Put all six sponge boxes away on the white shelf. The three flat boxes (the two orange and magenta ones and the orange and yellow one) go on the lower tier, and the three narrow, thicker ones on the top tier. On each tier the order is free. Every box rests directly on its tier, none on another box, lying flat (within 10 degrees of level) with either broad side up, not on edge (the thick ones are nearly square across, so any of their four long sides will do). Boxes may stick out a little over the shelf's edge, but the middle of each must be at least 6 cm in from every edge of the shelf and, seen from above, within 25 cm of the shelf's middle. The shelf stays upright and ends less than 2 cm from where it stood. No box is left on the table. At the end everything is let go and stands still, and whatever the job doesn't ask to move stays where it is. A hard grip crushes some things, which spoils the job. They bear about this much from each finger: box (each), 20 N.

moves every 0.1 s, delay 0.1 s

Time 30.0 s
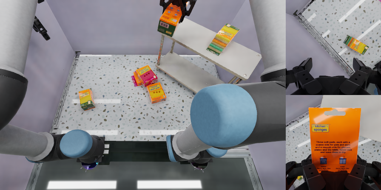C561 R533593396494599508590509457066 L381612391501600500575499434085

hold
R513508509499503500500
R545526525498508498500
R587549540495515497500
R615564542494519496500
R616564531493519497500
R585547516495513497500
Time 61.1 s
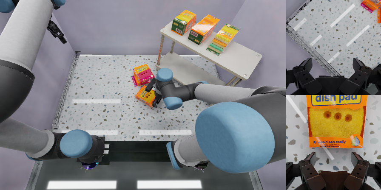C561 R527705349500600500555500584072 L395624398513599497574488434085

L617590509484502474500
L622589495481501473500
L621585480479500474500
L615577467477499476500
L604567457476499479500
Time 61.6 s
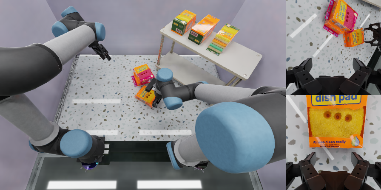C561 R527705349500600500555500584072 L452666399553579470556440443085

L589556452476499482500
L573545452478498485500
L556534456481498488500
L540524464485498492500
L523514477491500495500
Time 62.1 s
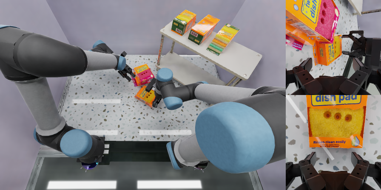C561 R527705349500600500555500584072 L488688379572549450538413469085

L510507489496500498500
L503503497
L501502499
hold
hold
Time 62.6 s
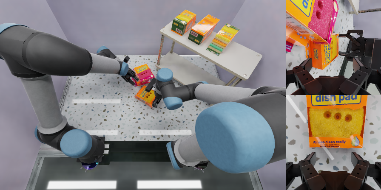C561 R527705349500600500555500584072 L492690375573544448535410474085

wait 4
R500494500
R500488500
R500484500
R497490504
R494496506
R492500508
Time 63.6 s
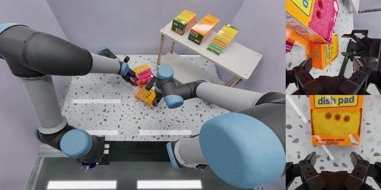C561 R527701348500600500555500584072 L492691375573544448535410474085

R493500507
R493500507
R494500506
R494501505
R495501504
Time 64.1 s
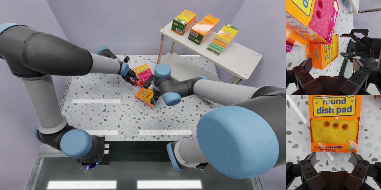C561 R524701352500600500555500584072 L492691375573544447535410474085

R495501503
R497502502
R498503502
R499505501
R499505501
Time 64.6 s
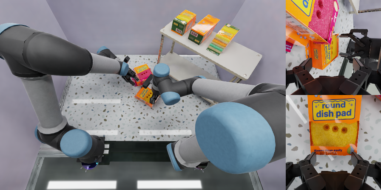C561 R523702352500600500555500584072 L492691375573544447535410474085

R499505500
R499504500
R499504500
R500504500
R500504499
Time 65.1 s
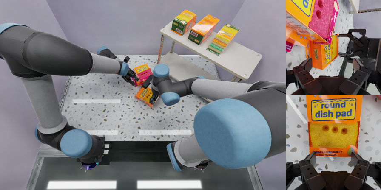C561 R523703353500600500555500584072 L492691375573544447535410474085

R500504499
R499505499
R499505499
R499505499
R500505499
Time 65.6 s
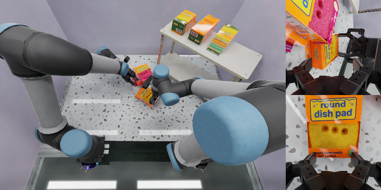C561 R523704353500600501555499584072 L492691375573544447535410474085

R500505499
R500505498
R500504498
R500503498
R500503498
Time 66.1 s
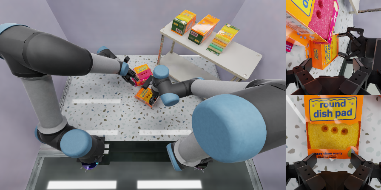C561 R523705353500600501555499584072 L492691375573544447535410474085

R499503498
R500502499
hold
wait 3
R494500494
R484500483
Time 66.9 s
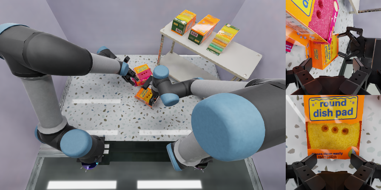C561 R523706353500600500555500584072 L492691375573544447535410474085

R480500479
R487500486
R496499496
hold
hold
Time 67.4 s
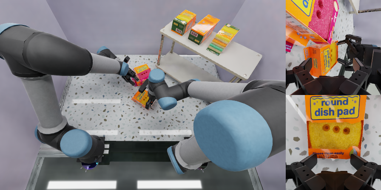C561 R518706347501600500555500584072 L492691375573544447535410474085

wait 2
R505499497
R516499490
R520500488
R513500492
R503500498
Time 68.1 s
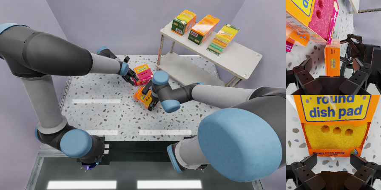C561 R523706344500600500555500583072 L492691375573544447535410474085

hold
hold
hold
L497496491501499502500
L492491475503497504500
L490488469504496505500
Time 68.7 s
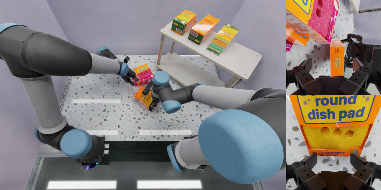C561 R523706344500600500555500583072 L491690373573545448537411474085

L494491480503497503500
L498496494
hold
hold
hold
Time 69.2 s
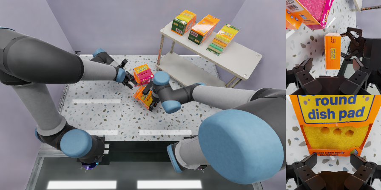C561 R523706344500600500555500584072 L489688366573549452541413473085

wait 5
L504502499
L513509494
L524516488
L530520482
L528518480
L520514484
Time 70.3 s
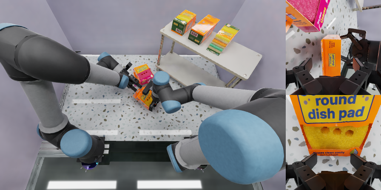C561 R523706344500600500555500584072 L497692362573549452541413472085

L509507491
L503503497
hold
hold
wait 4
L500501500499501500460
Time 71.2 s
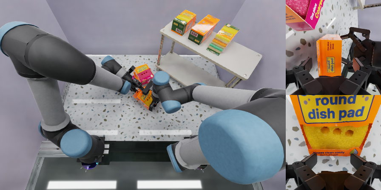C561 R523706344500600500555500584072 L501695359573549452541413473085

L500501500499501500460
L500500501500500500460
L500499501500499500471
R500499500 L500499500500500500486
R500498500 L500500500500501500495
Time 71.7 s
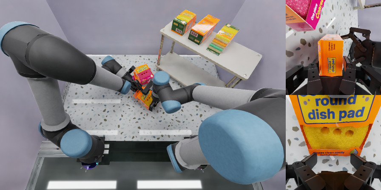C561 R523706344500600500555500584072 L501695359573549452541413473042

R501492500500500501510 L500499500
R501488500500500501510
R501487499500500500510
R502489499 L500498500
R503489498 L500497500
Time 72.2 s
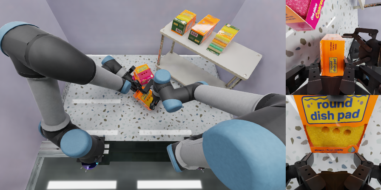C561 R523702344500600500554500584082 L501695359572549451541413473039

R503489498 L500496500
R502490498 L500496501
R502492498 L500496501
R502493499 L500496501
R503491498 L500493501
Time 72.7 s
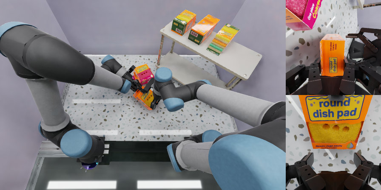C561 R524697343500600500555500584082 L501694359572549451541413473039

R504487498 L500490501
R505484497 L500488501
R505484497 L500488501
R503489498 L500491501
R502495499 L500495501
